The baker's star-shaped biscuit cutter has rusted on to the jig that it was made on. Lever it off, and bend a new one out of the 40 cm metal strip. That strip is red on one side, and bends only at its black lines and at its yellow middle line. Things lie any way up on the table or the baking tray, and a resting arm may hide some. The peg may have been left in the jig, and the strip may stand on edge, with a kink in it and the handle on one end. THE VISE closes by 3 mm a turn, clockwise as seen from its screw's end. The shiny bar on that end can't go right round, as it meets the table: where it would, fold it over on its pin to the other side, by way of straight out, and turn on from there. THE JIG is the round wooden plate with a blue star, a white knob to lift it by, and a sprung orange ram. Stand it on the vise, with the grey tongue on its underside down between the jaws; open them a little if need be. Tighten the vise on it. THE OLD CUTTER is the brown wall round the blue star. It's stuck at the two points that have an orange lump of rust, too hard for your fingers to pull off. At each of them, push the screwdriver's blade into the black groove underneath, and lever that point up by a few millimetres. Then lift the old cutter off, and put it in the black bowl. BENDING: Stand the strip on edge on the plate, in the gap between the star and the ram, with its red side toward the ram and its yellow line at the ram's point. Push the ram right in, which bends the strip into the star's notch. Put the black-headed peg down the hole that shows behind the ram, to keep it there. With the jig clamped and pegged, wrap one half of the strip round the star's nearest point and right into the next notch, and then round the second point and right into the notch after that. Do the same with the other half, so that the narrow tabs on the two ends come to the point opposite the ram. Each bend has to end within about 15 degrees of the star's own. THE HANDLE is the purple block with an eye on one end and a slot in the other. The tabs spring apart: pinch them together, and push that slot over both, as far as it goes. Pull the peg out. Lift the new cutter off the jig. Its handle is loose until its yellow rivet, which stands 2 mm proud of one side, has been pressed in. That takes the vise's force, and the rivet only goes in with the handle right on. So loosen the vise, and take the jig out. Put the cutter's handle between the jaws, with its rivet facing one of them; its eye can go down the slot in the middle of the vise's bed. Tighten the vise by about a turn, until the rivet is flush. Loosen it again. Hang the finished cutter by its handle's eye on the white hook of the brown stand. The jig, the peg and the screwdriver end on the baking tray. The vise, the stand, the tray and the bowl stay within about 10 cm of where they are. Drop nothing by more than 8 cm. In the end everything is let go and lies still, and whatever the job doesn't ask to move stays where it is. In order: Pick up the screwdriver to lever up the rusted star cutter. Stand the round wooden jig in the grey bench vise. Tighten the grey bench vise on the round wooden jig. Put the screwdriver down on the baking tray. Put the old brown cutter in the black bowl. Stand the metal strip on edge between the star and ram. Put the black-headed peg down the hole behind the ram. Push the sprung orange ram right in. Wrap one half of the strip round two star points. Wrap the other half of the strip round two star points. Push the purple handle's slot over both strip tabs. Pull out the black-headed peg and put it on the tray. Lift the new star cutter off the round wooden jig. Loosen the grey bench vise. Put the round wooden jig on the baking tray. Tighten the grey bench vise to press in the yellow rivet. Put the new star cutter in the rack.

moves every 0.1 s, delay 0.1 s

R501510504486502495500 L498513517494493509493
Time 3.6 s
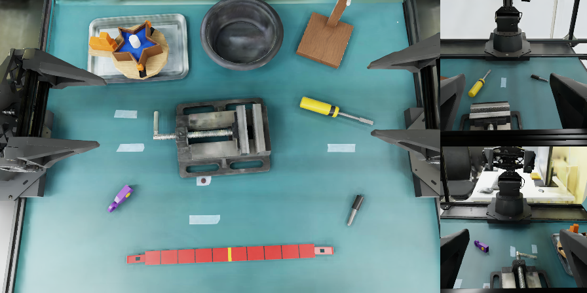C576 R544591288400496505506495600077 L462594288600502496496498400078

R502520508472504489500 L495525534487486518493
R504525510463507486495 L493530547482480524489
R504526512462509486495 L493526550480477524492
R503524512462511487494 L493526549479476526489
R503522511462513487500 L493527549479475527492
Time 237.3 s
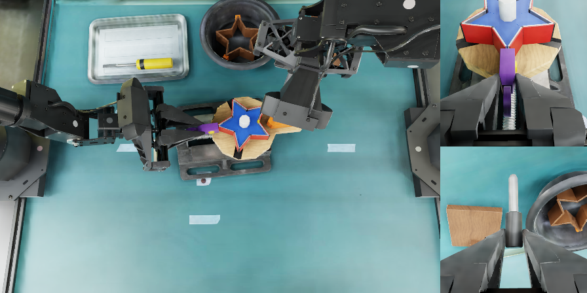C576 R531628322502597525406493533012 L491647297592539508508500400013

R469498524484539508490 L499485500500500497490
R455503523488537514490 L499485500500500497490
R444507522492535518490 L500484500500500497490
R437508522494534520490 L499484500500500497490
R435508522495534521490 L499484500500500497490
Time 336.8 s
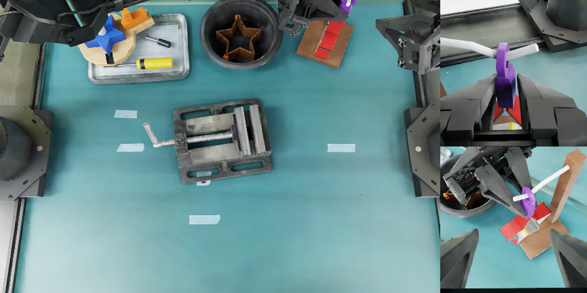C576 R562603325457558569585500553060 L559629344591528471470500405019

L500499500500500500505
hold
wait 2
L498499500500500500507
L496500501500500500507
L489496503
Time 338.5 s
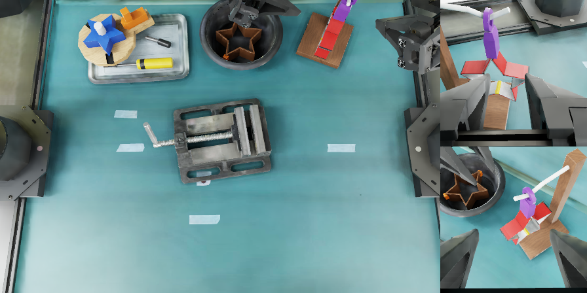C576 R562603325457558569585500553060 L535623344591530472471500404031

L464481473
L473487479
L481491485
L490495491
L494498495
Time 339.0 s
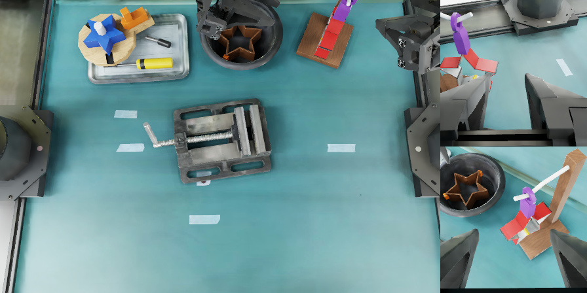C576 R562603325457558569585500553060 L523616336591529472471500404031

L496499497
L497499498
L497499497
L497499497
L498498498
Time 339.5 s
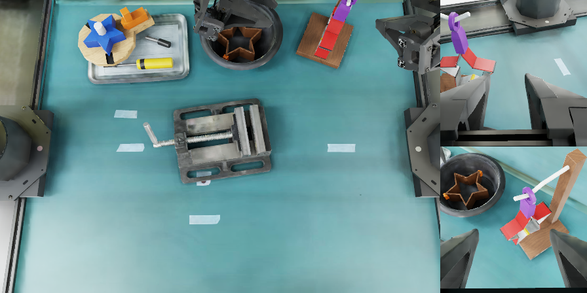C576 R562603325457558569585500553060 L522616335591529472470500404031

hold
hold
hold
hold
hold
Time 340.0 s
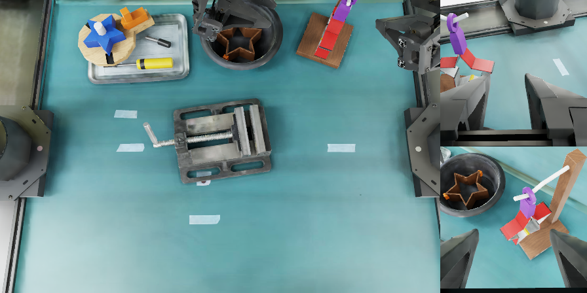C576 R562603325457558569585500553060 L522616335591529471470500405031

hold
hold
hold
hold
hold
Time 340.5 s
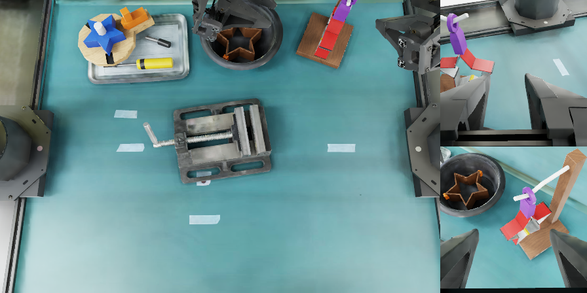C576 R562603325457558569585500553060 L522616335591529471470500405031

hold
hold
hold
hold
hold
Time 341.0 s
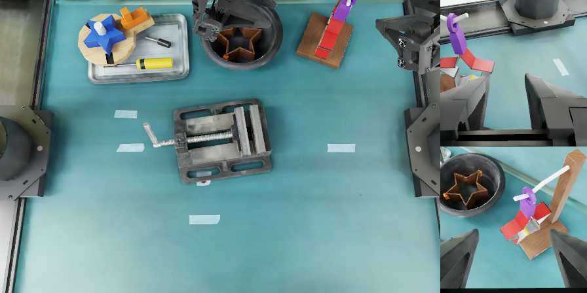C576 R562603325457558569585500553060 L522616335591529471470500405031

done
